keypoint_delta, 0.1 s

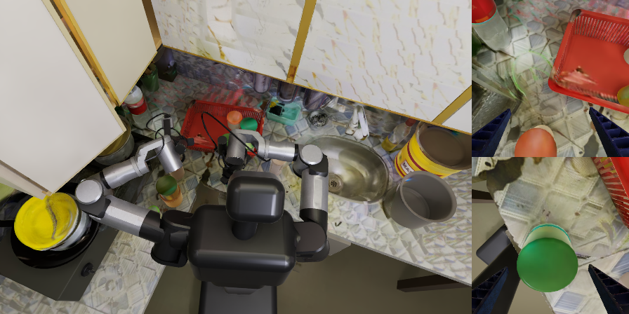R 10 1171 526, -7 99 7, 68 -1 73, 103. L -252 1061 640, -10 73 68, 99 0 15, 102. Camera 1269, 1 88 47, 100 -1 0

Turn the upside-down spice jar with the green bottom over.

R499508499498499496503499503 L500500500504500500495500499
